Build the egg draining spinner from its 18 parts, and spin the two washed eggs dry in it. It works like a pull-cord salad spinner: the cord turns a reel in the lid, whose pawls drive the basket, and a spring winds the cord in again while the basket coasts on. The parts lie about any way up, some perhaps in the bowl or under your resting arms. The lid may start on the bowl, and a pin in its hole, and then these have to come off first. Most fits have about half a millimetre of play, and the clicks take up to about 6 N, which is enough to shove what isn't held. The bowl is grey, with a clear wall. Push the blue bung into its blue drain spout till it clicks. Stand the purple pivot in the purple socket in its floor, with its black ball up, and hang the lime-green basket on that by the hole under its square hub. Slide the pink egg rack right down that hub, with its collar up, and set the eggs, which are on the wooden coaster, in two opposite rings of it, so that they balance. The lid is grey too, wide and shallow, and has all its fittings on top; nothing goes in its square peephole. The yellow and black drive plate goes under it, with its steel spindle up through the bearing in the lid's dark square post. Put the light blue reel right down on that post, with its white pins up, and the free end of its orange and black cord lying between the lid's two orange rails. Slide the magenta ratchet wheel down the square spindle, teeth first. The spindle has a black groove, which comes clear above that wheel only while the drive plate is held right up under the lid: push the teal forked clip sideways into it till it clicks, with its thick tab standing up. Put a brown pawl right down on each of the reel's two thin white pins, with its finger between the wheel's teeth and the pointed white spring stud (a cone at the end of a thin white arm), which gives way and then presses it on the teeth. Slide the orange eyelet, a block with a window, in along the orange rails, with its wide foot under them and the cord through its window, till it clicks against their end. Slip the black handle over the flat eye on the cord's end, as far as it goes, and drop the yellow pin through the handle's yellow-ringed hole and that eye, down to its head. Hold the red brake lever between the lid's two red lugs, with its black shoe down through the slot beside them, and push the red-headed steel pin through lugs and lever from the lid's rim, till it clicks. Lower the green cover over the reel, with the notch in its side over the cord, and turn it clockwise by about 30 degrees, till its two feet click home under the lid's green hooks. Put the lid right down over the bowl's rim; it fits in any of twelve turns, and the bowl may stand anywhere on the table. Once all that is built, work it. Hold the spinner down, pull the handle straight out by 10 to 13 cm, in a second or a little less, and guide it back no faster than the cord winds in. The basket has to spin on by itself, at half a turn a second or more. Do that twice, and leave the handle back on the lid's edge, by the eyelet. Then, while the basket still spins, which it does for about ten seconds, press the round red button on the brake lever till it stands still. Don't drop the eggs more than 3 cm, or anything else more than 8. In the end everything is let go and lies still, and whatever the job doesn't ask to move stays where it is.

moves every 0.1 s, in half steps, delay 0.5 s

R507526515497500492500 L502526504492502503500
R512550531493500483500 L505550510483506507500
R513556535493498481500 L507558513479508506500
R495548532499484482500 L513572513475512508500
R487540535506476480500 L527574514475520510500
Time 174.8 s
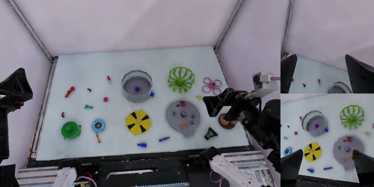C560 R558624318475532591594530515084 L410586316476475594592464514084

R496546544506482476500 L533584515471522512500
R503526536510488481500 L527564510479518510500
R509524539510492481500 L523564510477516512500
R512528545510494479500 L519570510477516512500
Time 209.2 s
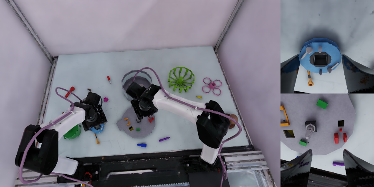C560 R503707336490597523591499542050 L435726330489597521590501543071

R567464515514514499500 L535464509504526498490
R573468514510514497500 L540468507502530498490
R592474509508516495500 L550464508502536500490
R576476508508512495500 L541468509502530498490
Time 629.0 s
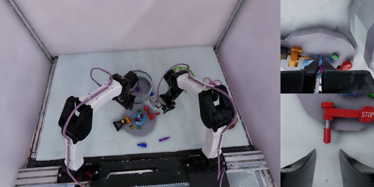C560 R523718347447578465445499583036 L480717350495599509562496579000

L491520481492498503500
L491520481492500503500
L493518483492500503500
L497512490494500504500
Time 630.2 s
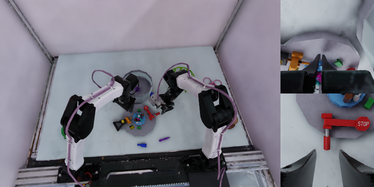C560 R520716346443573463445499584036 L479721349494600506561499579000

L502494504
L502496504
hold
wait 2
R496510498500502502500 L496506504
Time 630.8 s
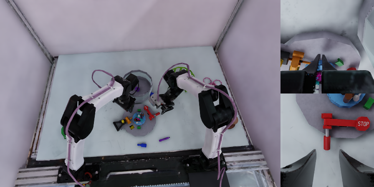C560 R520716346443573463445499584036 L479721349493600505561500579000

R493520493500504504500 L494512505
R491526491500504504500 L494518505
R489530489500504506500 L492524505
R485524491500502506500 L492538503
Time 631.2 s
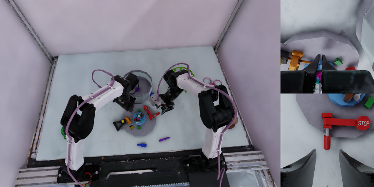C560 R520716346443574463445500584036 L479721349494600506561499579000

R484520495502502506500 L494552504498500504500
R484516495502500506500 L492562503498500506500
R485516493500500506500 L491564507500500506500
R487514491 L489558507502500506500
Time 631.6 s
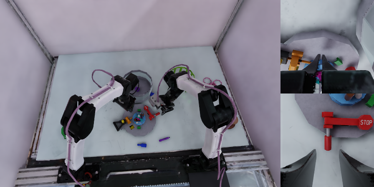C560 R521719345443574464447500585036 L479721349494600506561499579000

R489514491 L489560507502500506500
R491512491498500506500 L489566507501500508500
R493510491496500506500 L487572507501498508500
R493510489496500506500 L487578509501498508500
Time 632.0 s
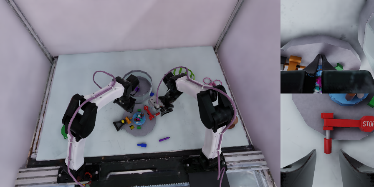C560 R520721345443574465447500585036 L479724349493600505561500579000

R493510489496500504500 L487584509501498510500
R493510489 L487588511501498510500
R493506493 L489590513501498510500
R494504498 L487590511501498510500
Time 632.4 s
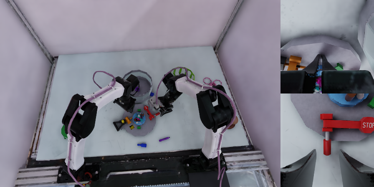C560 R519721345443574465447499585036 L479724349493600505561500579000

R496502498 L487590511501498510500
R500504498 L487592511501498510500
R500504498 L487590511501498510500
R502504498 L487590513501498510500
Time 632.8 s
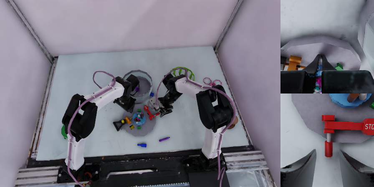C560 R519722344442574465447499585036 L479724349493600505561500579000

R502504498 L487590513501498510500
R502504498 L487590511501498510500
R502504498 L487590511501498510500
L487590511501498510500
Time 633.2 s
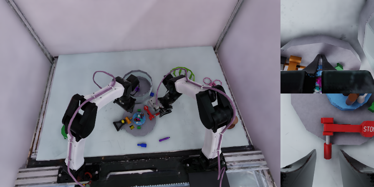C560 R518722344441573465447499585036 L479724349493600505561500579000

L487590513501498510500
R500500500500500500463 L487590511501498510500
R500500500500500500463 L487590511501498510500
R500500500500500500477 L487590511501498510500
R500500500500500500488 L487590513501498510500
R500500500500500500488 L487590513501498510500
R500500500500500500488 L487590511501498510500
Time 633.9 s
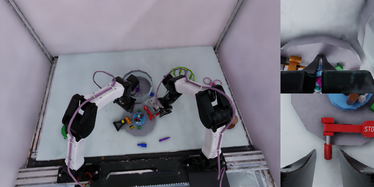C560 R518722344441573464447499585030 L479724349493600505561500579000

L487590511501498510500
L487590511501498510500
L487590511501498510500
L487590511501498510500
L487590513501498510500
L489588513501498510500
L487590513501498510500
L487592511501498510500
R500500500504500496490 L487592509501498510500
R500498500507500491490 L487590511501498510500
R502498500509500487490 L487590513501498510500
R502496498512500481490 L489588513503498510500
R502496500516498479490 L487590511501498510500
R502496500516498477490 L487590511501498510500
R504496500516500477490 L489588513503498510500
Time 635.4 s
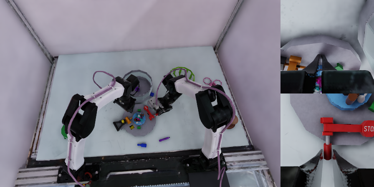C560 R518722344441573464448499585012 L480724349493600505561500579000

R504496500516500477490 L489588513501498510500
R504496502518500477490 L489588513501498510500
R506496504518500477490 L489588513501498510500
R510496505516500481490 L487590511501498510500
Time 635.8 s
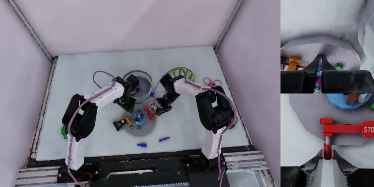C560 R518722344445577467448500586012 L480724349493600505561500579000

R511498507511502487490 L487592511501498510500
R511498507509502491490 L487592509501498510500
R511498507509500493490 L487590511501498510500
R511498507509500493490 L487590513501498510500
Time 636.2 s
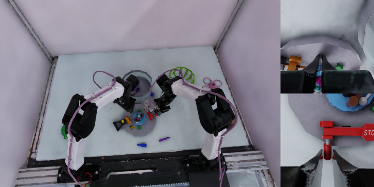C560 R517721343452583470448500585012 L480724349493600505561500579000

R511498507509500493490 L489588513503498510500
R511500507506500495490 L487590513501498510500
R509500507504500494490 L487590511501498510500
R508500505 L489588513503498510500
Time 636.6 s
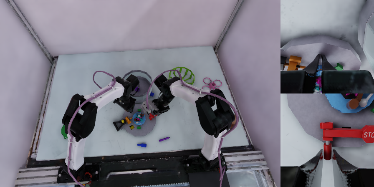C560 R517721343455585472448500586012 L480724349493600505561500579000

R506500504 L487590511501498510500
R506500502 L487590513501498510500
R504500502 L489588513503498510500
L487590513501498510500
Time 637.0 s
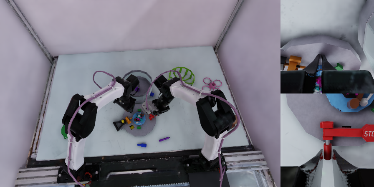C560 R517721343456586474448499585012 L480724349493600505561500579000

L487590511501498510500
L489588513501498510500
L487590511501498510500
R500498502 L487590511501498510500
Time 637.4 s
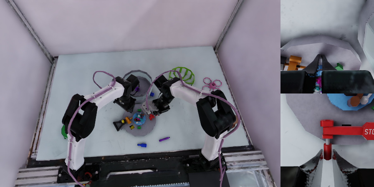C560 R518721344457587475448499585012 L480724349493600505561500579000

R498498502502502498490 L487592511501498510500
R496498500 L487590511501498510500
R494498500 L487590511501498510500
R490498495 L487590513501498510500
R487498493 L487588513501498510500
R483498491 L487588513501498510500
R481498488 L487590511501498510500
R477498486 L487590511501498510500
R473500484 L487590511501498510500
R471500484 L487590511501498510500
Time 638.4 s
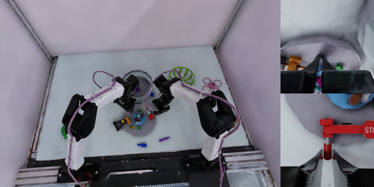C560 R518721344459588476448499586012 L480724349493600505561500579000

R469500481498500506490 L487590511501498510500
R467500481497500508490 L487590511501498510500
R467500481495500508490 L487590511501498510500
R465502481495500510490 L487590511501498510500
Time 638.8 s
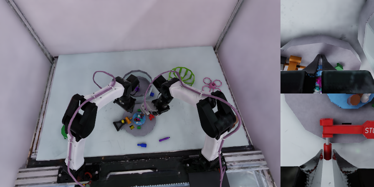C560 R518721344461589478449499586012 L480724349493600505561500579000

R462500479495498510490 L487590513501498510500
R464500479495498512490 L489588513501498510500
R465500481495496512490 L487590513501498510500
R467500481495496514490 L487590511501498510500
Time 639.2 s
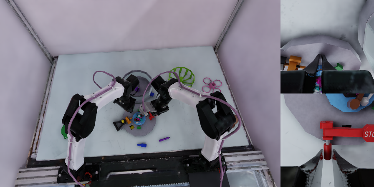C560 R517721343462590479449499586012 L480724349493600505561500579000

R467500481495496514490 L487592509501498510500
R467500481495496514490 L487590511501498510500
R467500481495496514490 L487590511501498510500
R465500481495496514490 L489588513503498510500
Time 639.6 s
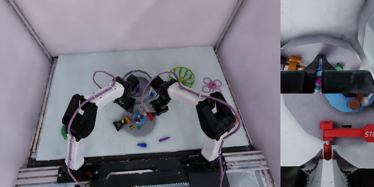C560 R517721343464591480451500587012 L480724349493600505561500579000

R467500481495496514490 L487590513501498510500
R467500481493496513490 L487590513501498510500
R469500483493496513490 L489588513501498510500
R469500483493496513490 L487590511501498510500
R462496479491494517490 L487590511501498510500
R456494474490494519490 L487592511501498510500
R450492470488494521490 L487590511501498510500
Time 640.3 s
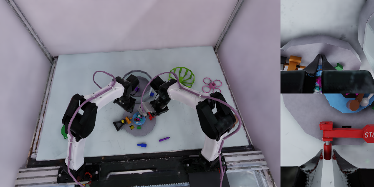C560 R517721343464591480451499587012 L480724349493600505561500579000

R445490465486492525490 L487590511501498510500
R439488463486492527490 L487590511501498510500
R435486459484492529490 L487590513501498510500
R433484458484492529490 L487588513501498510500
R429482456481490531490 L489590513501498510500
R437478463481492531490 L487590511501498510500
R435478463481492533490 L487592509501498510500
R437478463481492533490 L487592509501498510500
R437478463481492533490 L487590511501498510500
R437478463481492533490 L489588513501498510500
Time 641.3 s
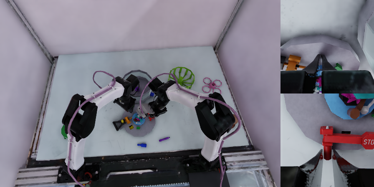C560 R515721341463591479449499586012 L479724349493600505561500579000

R437478463481492533490 L489588513501498510500
R437478463481492533490 L489590511501498510500
R437478463481492533490 L487592509501498510500
R437478463481492533490 L487592509501498510500
R437478463481492533490 L487590511501498510500
R437478463481492533490 L489588513501498510500
R448482472486494525490 L489588513501498510500
R460486477488494521490 L489590511501498510500
R467488481491496517490 L487592509501498510500
R471490484491496515490 L487592509501498510500
R477492486493496511490 L487590511501498510500
R481494490495498510490 L489588513501498510500
R487496493495498508490 L489588513501498510500
R490498495498498504490 L487590511501498510500
R496500498500498502490 L487592509501498510500
R498500498 L487592509501498510500
L489590511501498510500
L489588513501498510500
L489588513501498510500
L487590511501498510500
L487592509501498510500
L487590509501498510500
L489590511501498510500
L489588513501498510500
L489588513501498510500
L487590511501498510500
L487592509501498510500
R498500498500500500524 L487592509501498510500
R498500498498500500524 L487590511501498510500
R498500498498500500522 L489588513501498510500
R496494506 L489588513501498510500
R498494506 L489590511501498510500
R496494506 L487592509501498510500
R498494506 L487592509501498510500
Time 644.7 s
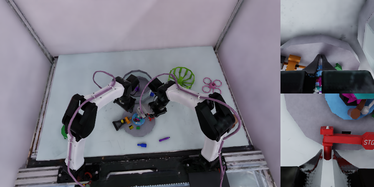C560 R515721341463591479449500586023 L479724349493600505561500579000

R496494506 L487590511501498510500
R498496504 L489588513501498508500
L489588513501498510500
L489588511501498510500
L489588511501498510500
L487592509501498510500
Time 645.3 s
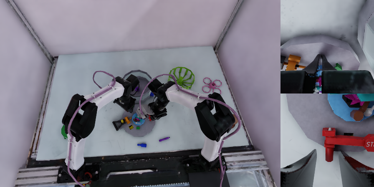C560 R514721340463591479449500586035 L479724349493600505561500579000

L487592509501498510500
L487590511501498510500
L489588513501498510500
L489588513501498510500
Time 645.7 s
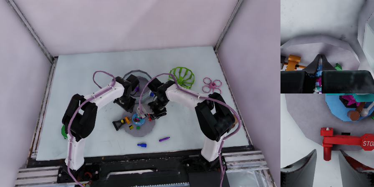C560 R514721341463590479449499586035 L479724349493600505561500579000

R500500502 L491566507501498508500
R498500500 L492544503500500506500
L494524500500500504500
L498502498498500502500
L496492498
L496480496
R502490502 L498472498
R506478504 L496468496
R509460507 L483454493500508500500
R514446505 L467442489502516500500
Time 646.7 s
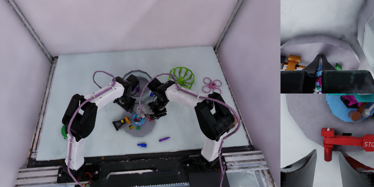C560 R514721340463590478449500586035 L480724350493600505561500579000

R514456501 L447428484504532500500
R514468497 L431414480508544499500
R512478495 L439434483506538500500
R506480496 L430448476504542502500
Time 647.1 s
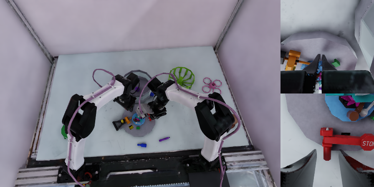C560 R514719341463590478449500586035 L480721350493600505561501579000

R504480498506496502500 L426460472504548504500
R504480502506496504500 L417468465504556504514
R502482502506498504500 L416464469506560502510
R502486502506498502500 L420468475508562501522
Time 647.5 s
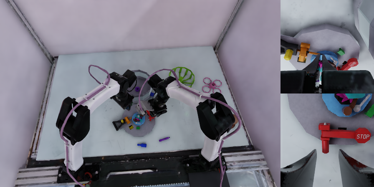C560 R514716342464590478450501587035 L475712348495600508570498571000

R502494500 L424478476508564501512
L428492474506564500523
R502506498 L430498478508564499515
R502506496 L431498482510566497524
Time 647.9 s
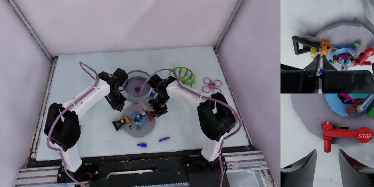C560 R515715341464590477449501586035 L466706344496599510583498555006

R502506496 L431498484512566495515
R502506496 L433498487512566495520
R502506498 L433498487512566495510
R504506498 L433500487512568495507
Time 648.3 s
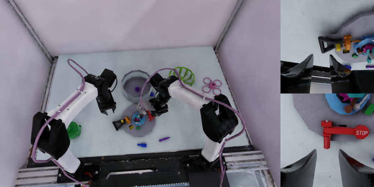C560 R515713342463590479449499586035 L454702339498599511595498532030

R504506498 L435502485512568495500
R504506498 L435502485512568495500
R502506498 L437502485514568495500
R502506498 L437504487514570495500
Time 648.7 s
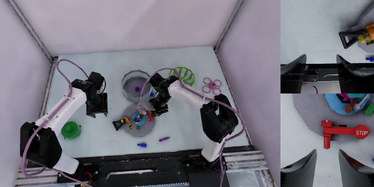C560 R515713342463590479449499586035 L443702335502599513600497505054

R502504500 L437506485512570495500
R502504500 L437506485512570495500
R502504502 L437510481510570497500
L438514475508572497500
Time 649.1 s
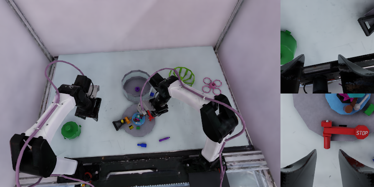C560 R515713342463590479449499586035 L432701331507599514598496478057

L440516473508572497500
L462514479506556495500
L467514481506552495500
L473514484506548495500
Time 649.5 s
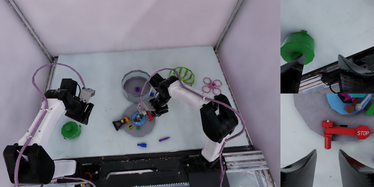C560 R515713341463590479449499586035 L421701329512598516588497453057

L473516482507544493500
L479514484505534492500
L487514487505532492500
L491512489505528492500
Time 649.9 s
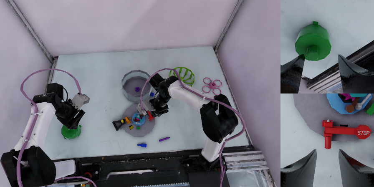C560 R516713341463590479449499586035 L411703325516598514574498433057

L493512489505526492500
L493514487503522492500
L493514487503520492500
L495516488503520492500
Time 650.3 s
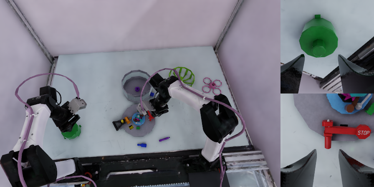C560 R516713341463591479449499586035 L406704323518598513562499421057

L497514488501518492500
L503514490501514492500
L509512493501510492500
L511512493501506492500
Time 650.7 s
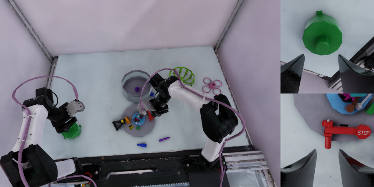C560 R516713341463591479449500586035 L403704323519597513553501415057

L513512493499504492500
L513512493499502490500
L510508495501502492500
L506506496500502494500
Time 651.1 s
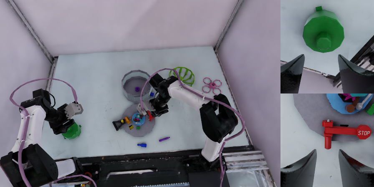C560 R516714341463591479449500586035 L401705322519597512548502412057

L504504498
hold
hold
hold
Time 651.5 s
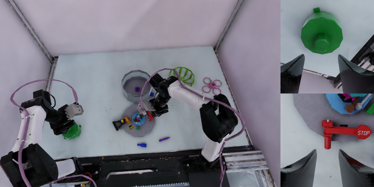C560 R516714341463591479449500586035 L401705321521597512546500411057

hold
L502510504
L504522506
L505532508
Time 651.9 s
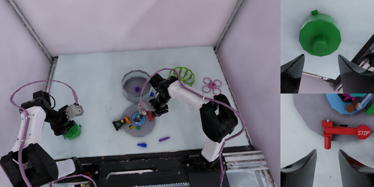C560 R516714341463591479449500586035 L402706321524596512545500411057

L503536510
L501526516
L503520518506498504500
L502516520506498504500
L503516516504498504500
L501514516504496504500
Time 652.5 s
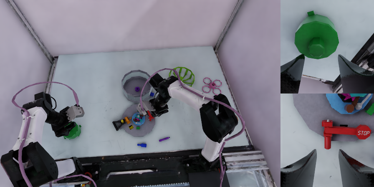C560 R516714341463591479449500586035 L403709320525596509545497411057

L499516514
L499518512
L499518512
L499512512
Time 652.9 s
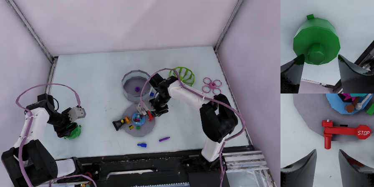C560 R516714341463591479449500586035 L404712320525596510545498411057

L499508512
L497504512
L499502510
L499502508
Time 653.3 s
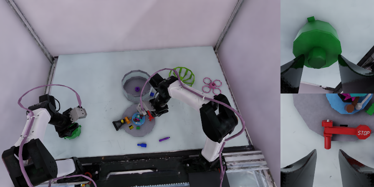C560 R516714341463591479449500586035 L404715321524596511546498411057

L499502508
L498502506
L498502504
L496502504
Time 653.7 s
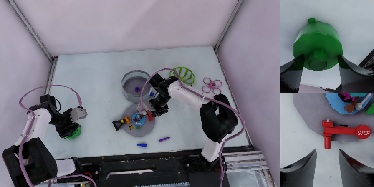C560 R516714341463591479449500586035 L404716321524596511546499411057

L496502504
L496502504
L498502504500502502460
L496502504500502502460
